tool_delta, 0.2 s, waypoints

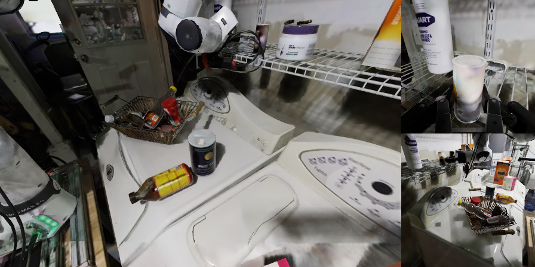R 112 94 771, 42 13 90, 90 1 -43, 42. Camera 440, -3 61 79, 100 4 0

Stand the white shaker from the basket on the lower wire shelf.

R497505503499500499460
